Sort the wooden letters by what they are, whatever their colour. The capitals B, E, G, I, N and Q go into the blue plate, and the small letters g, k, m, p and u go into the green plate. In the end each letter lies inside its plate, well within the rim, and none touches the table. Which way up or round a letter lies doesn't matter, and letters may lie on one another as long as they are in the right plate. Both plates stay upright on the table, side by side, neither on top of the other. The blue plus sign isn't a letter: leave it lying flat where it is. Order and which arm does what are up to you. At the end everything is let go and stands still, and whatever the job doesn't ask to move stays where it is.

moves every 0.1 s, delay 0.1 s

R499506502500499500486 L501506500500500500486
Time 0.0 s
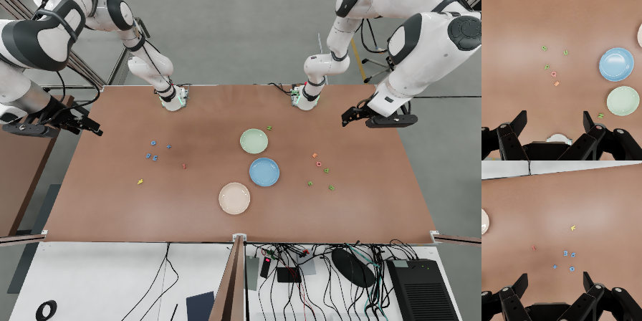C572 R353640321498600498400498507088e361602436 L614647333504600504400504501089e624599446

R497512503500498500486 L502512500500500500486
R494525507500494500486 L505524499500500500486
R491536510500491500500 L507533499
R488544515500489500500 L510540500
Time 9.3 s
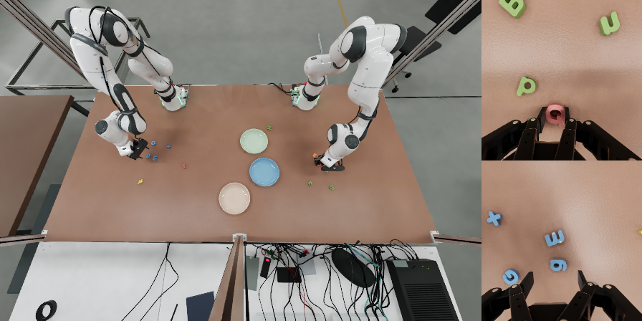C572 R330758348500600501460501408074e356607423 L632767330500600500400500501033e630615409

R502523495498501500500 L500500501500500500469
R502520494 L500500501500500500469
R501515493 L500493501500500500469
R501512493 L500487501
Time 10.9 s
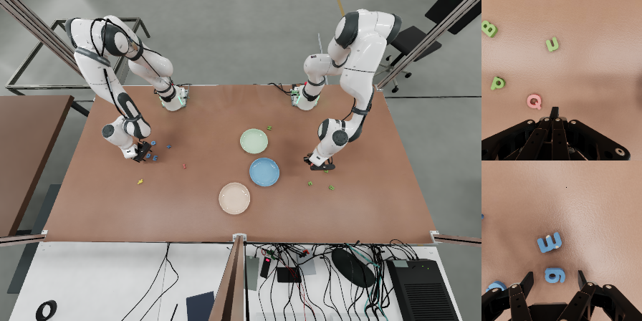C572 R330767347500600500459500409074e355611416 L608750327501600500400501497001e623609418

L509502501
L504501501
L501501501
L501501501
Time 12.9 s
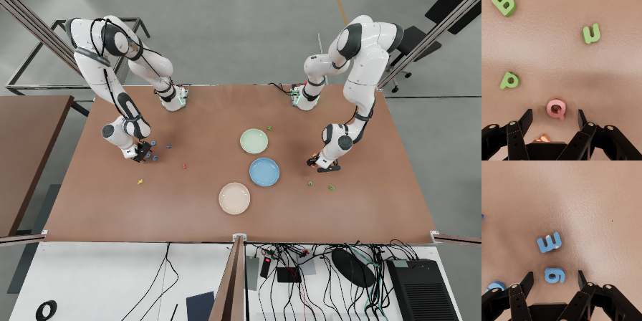C572 R330767347500600500459500409074e355611416 L623764329501600502401501488075e626614410

L502511496
L502509496
L502507496
L502505496
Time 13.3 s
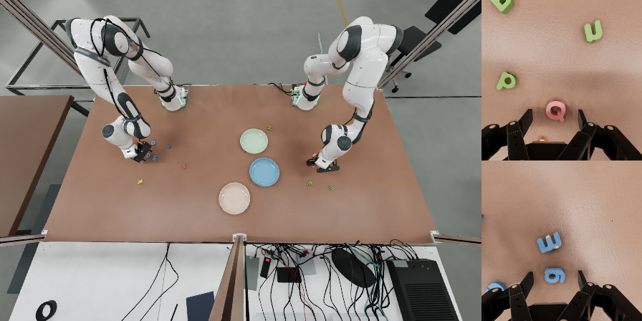C572 R330767347500600500459500409074e355611416 L623766329501600502401501488075e626615409

L502505496
L501504497
L500504498
L499502499
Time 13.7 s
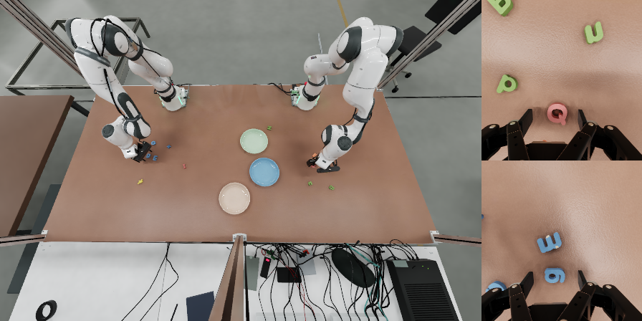C572 R330767347500600500459500409074e355611416 L623767329500600501401501490075e627615408

L498500499
L497499499
L497499499
L497499499
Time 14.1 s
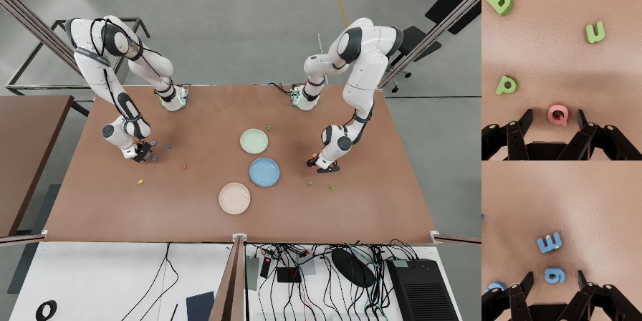C572 R330767347500600500459500409074e355611416 L624767328500600501400500490075e627616408

L498499499
hold
hold
hold
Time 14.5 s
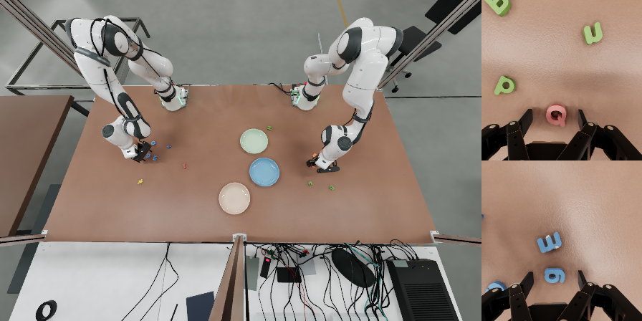C572 R330767347500600500459500409074e355611416 L623767328500600500401500490075e627616408

hold
hold
L499499501500498500460
L499498501500496499460
L499498501500497499460
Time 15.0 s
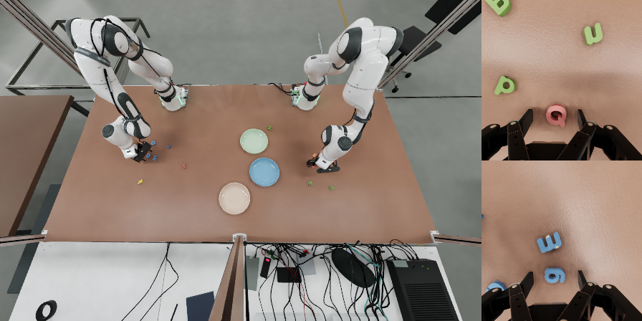C572 R330767347500600500459500409074e355611416 L623767328499600500401500489065e627616408

L499498501500497499460
L499498501500497499461
L499499502500497499467
L499499502500497499469
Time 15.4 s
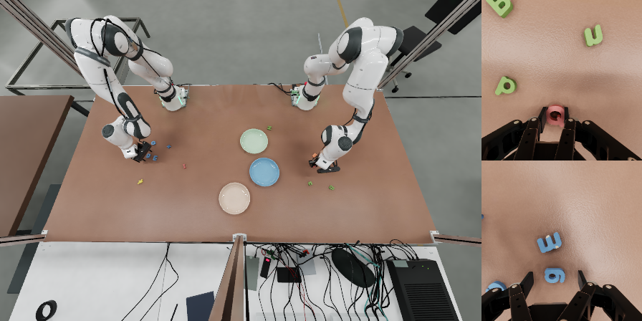C572 R330767347500600500459500409074e355611416 L623767328499600500401499489032e627616408

L499499502500498499469
L499492502500499499469
L500486502
L496474502
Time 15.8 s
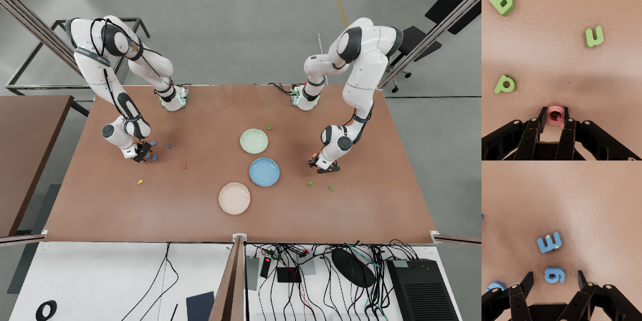C572 R330767347500600500459500409074e355611416 L622767328499600500401499486032e627615408

L492462501
L481458499
L470459498500499500490
L465466498
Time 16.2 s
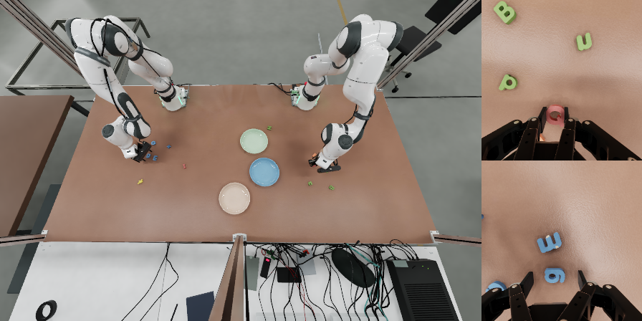C572 R330767347500600500459500409074e355611416 L619759327500600500401500486032e625613412

L460475497500498500490
L458482496
L460486495
L459489494501499500490
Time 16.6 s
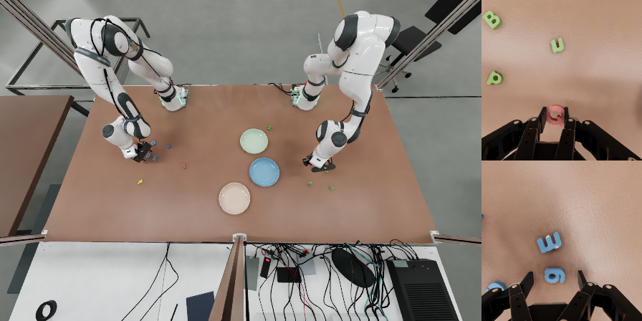C572 R330767347500600500459500409074e355611416 L606752326500600500401500484032e622610416

L458490493501498500490
L460493491
L458496490
L457500488500498499490
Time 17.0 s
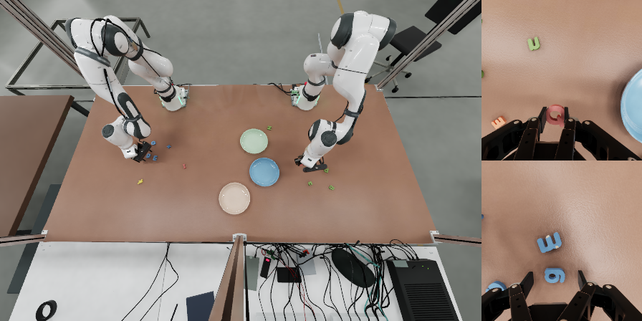C572 R330767347500600500459500409074e355611416 L593749325499600500402499483032e618611416

L459503488
L458505487
L458505486501499498490
L460505485
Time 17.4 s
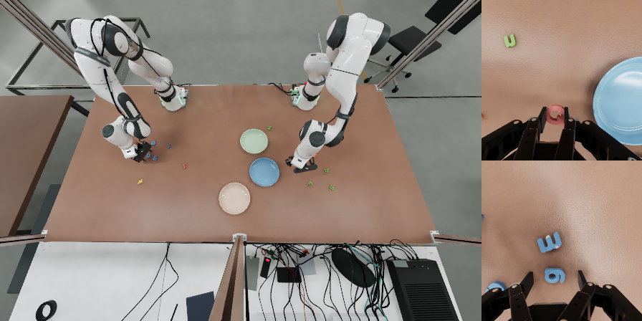C572 R330767347500600500459500409074e355611416 L578748324499600500402499480032e614612414

L460506484500499498490
L459506484
L461507484500499498490
L460508484
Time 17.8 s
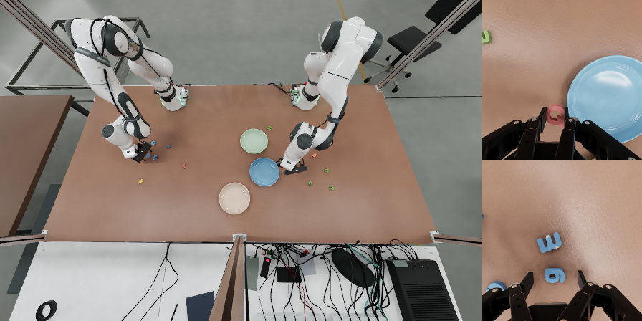C572 R330767347500600500459500409074e355611416 L564748322498600500402498478032e609616411

L460510483500499497490
L461511483
L461515483
L462518483499499498490
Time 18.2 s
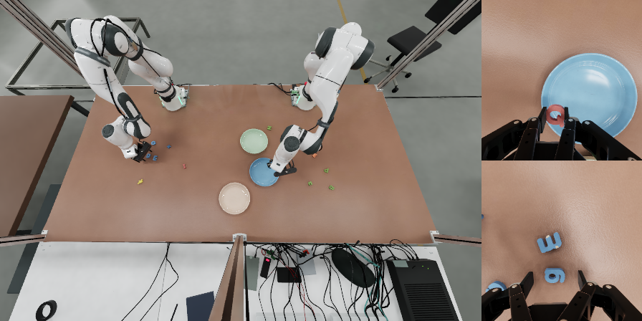C572 R330767347500600500459500409074e355611416 L551750320498600501403499476032e604621407

L466519483
L479516485
L486517486
L492518487
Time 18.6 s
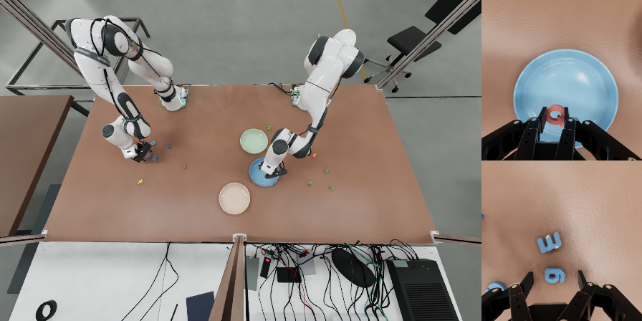C572 R330767347500600500459500409074e355611416 L540754318498600501403498475032e598626403

L494518488
L495517489
L497513490
L499512490
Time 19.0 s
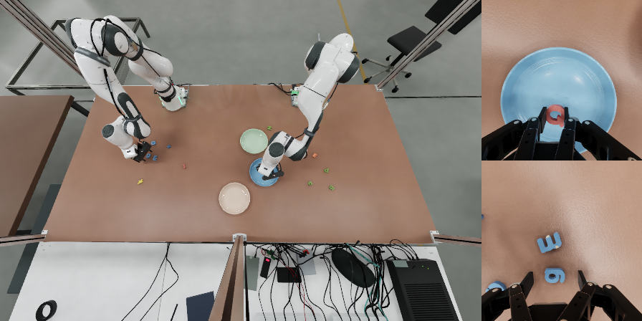C572 R330767347500600500459500409074e355611416 L537759317498600501403498475032e596630401

L502511490
L503512490
L503512490
L503512490498501498490
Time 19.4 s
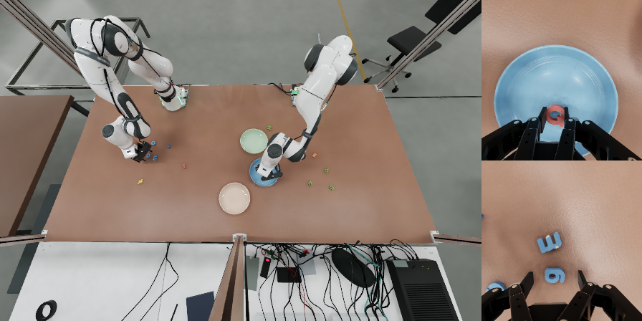C572 R330767347500600500459500409074e355611416 L536761318498600502403499475032e596632400

L503512489498501498490
L503510489498501498490
L503507489497501498490
L503505489497501498490
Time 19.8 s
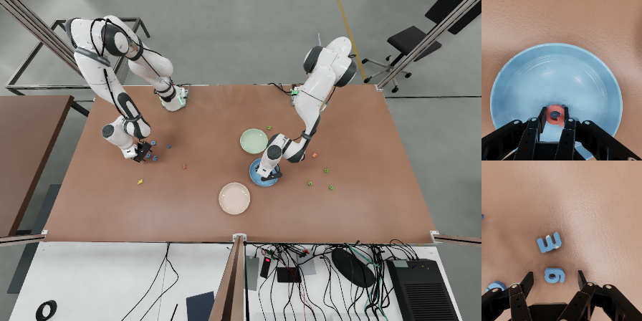C572 R330767347500600500459500409074e355611416 L536763318499600503403499475032e595633399

L503504489497501498490
L503504490497501498490
L503504490497501498490
L502504491
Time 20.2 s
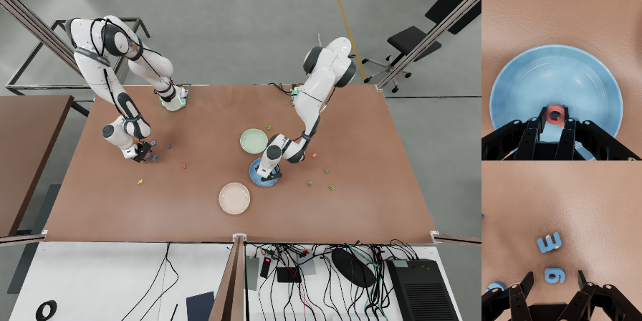C572 R330767347500600500459500409074e355611416 L536763317499600502403500475032e595634399

L502503494
L501502496
hold
hold
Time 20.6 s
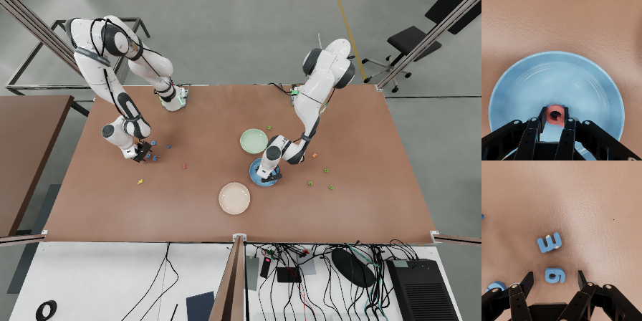C572 R330767347500600500459500409074e355611416 L537765315500600500403500476032e595635398

hold
hold
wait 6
R500499500500501500460 L501494502500500500540
R501499501501501500460 L501490502500500500540
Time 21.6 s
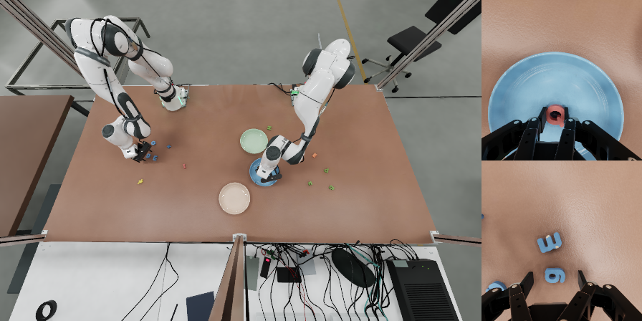C572 R330767347500600500459500409073e355611416 L537765315500600500403500476032e595635398

R501499501501501500460 L502482501500499500540
R501499501501501500460 L503474501501499500533
R501499501501501500460 L511469501501499500520
R501499501501501500468 L520466501501499500507
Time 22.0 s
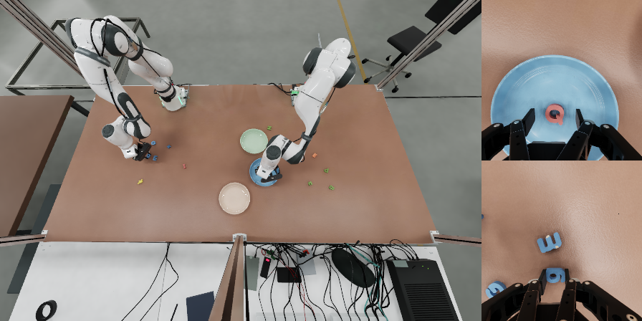C572 R330767347500600500459500409032e355611416 L537762314500600499403500475071e595634398

R501499501501501500468 L532469499502498500500
R501499501501501500468 L543473499502498500500
L538481503503499501500
R501493501 L541486505503500501500
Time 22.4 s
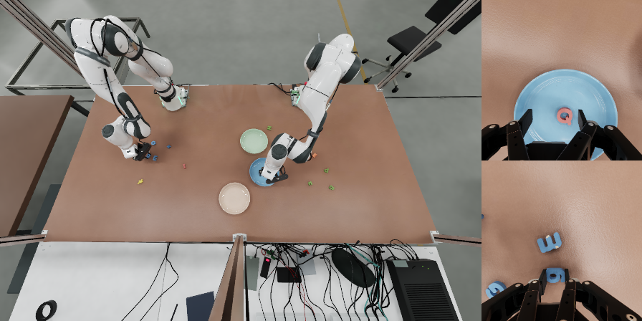C572 R330767347500600500459500409032e355611416 L544754310502600498404501472075e598630400

R501486501 L542488506503500502500
R500485500 L533491508503500502500
R505475499 L536491506503500502500
R509466500 L538491505503500503500
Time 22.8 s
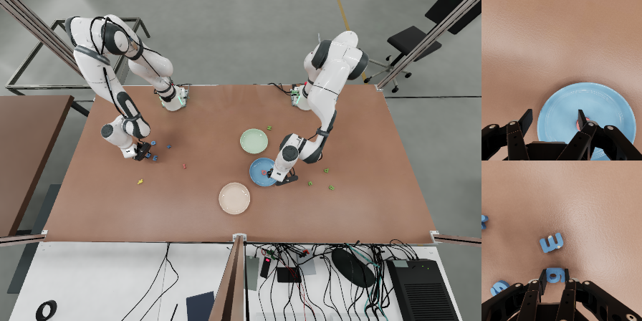C572 R331765347501600501458501409032e356610418 L555752307503600498405502470075e603627401

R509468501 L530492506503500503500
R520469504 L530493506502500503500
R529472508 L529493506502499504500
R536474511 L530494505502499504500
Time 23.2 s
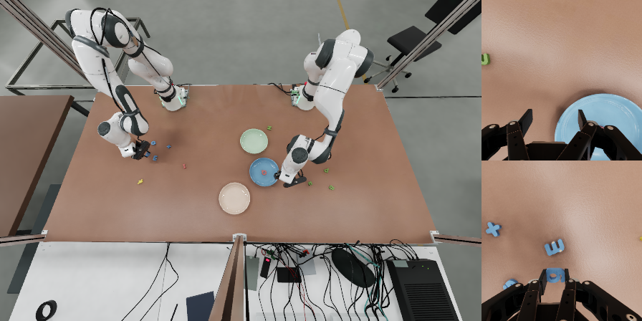C572 R335757347501600501457501409029e357607423 L566751305504600499405503468075e606625401

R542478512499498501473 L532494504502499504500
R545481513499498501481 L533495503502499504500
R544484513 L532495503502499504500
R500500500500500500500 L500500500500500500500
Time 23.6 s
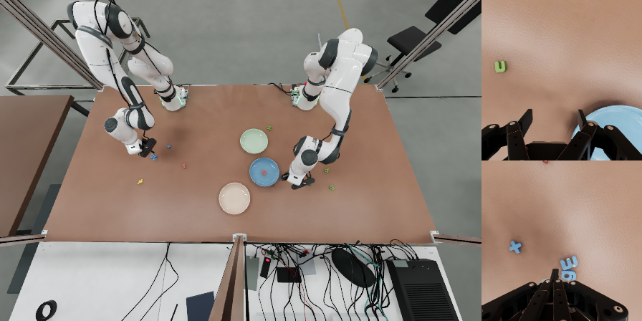C572 R348752349501600501458502409000e360604430 L576750303504600499406503466075e609624401

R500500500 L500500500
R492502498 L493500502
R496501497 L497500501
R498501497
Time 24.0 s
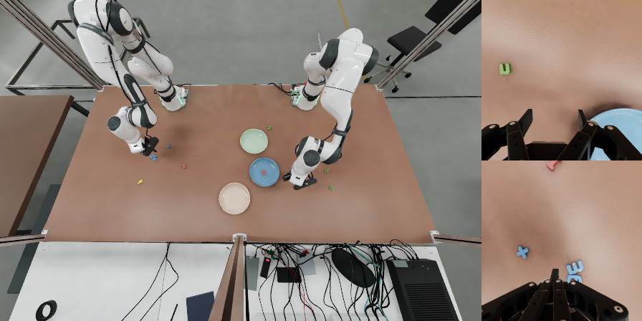C572 R350752350501600501457502410000e361603432 L577751303504600499406504466075e610624401

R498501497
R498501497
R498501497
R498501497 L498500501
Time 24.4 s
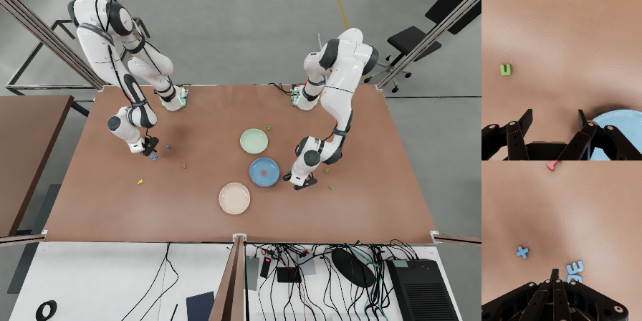C572 R350752350501600502457502410000e361603432 L578750302504600499406504466075e610624401

R498501497 L498500501
R493504495500500500540 L498500501
R487507493500500500540
R476514489499502501540
R470519486498504501540
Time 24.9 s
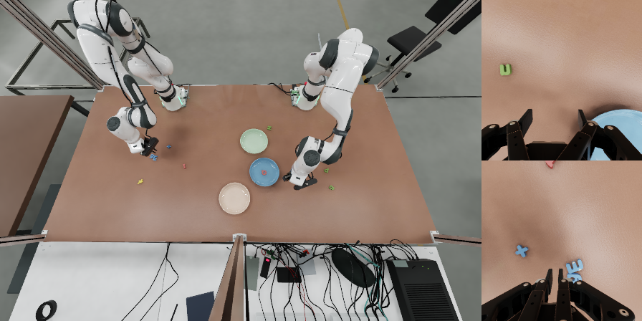C572 R349753350501600502457502410019e360604430 L578750302504600499406504466075e610624401

R474517487498504501540
R478519488499503500537
R483519488499503500525
R485517488498502500513
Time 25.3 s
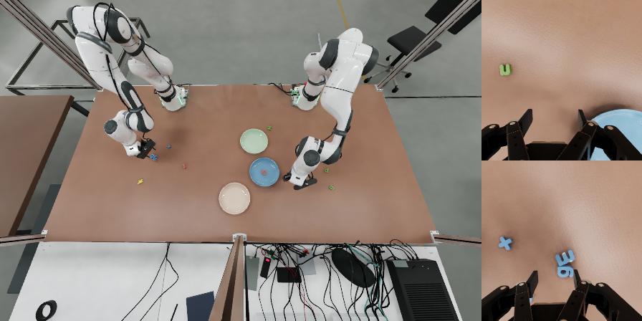C572 R341758348500600501453501412066e359606425 L578750302504600499406504466075e610624401

R487516489498502500500
R490511491
R494510492
R497509493
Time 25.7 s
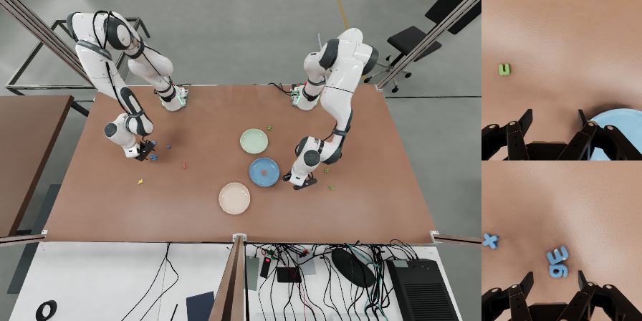C572 R338762347500600501451501413074e358609420 L577750302504600499406503466075e610624401

R498509494
R499510494
R499507494
R500507494
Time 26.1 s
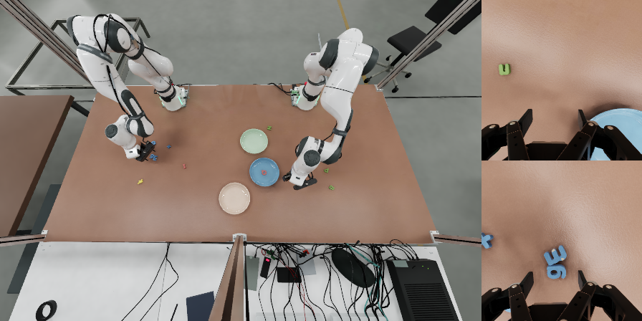C572 R337765347500600501451501413074e358610418 L577750303504600499406503466075e610624401

R500507494
R501505494
R501504494
R501502494
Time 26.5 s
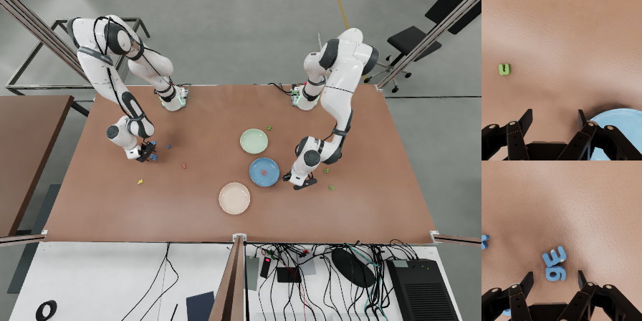C572 R337766347500600501451501413074e358611416 L577750303504600499406503466075e610624401

R501501495
R501501495
R500500495
R500501496
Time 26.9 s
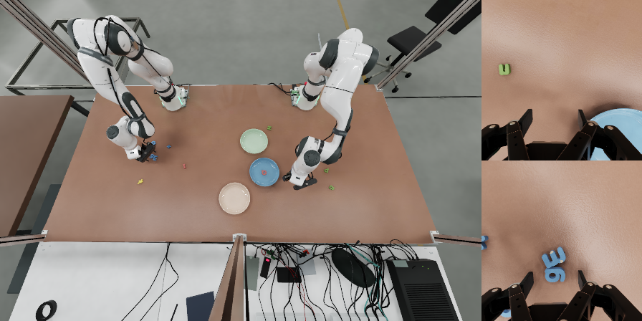C572 R337767346500600501451501413074e358611416 L577750303504600499406503466075e610624401

R500501497
hold
hold
hold
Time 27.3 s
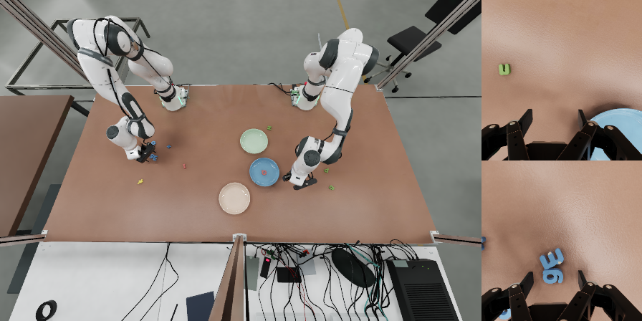C572 R337767345500600500451500413074e357611415 L577750303504600499406503466075e610624401

hold
hold
R501498502500499501460 L505501500500499500500
R501498504500497501460 L510501499
R501498504500497501460 L519503497
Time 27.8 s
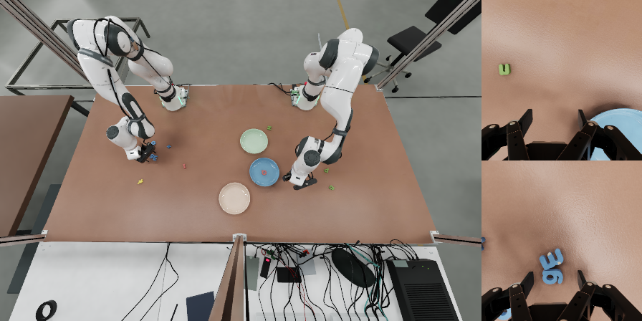C572 R337767345500600500451500413065e357611415 L577751303504600499406503466075e610624401

R502498504500498501460 L526504496500498501500
R502498505501499501460 L535505494
R502500506501499501468 L541507493500498501500
R502500506501499501468 L545508493500497501500
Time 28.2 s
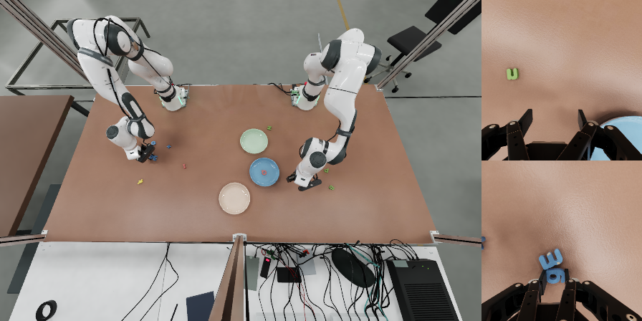C572 R337766345500600499452499412031e357611416 L585752301503600500407503464075e613624400

R502500506501499501468 L546510492500497502500
R502500506 L536509494
R501494506 L535512494500498501500
R501489506 L536515493500498501500
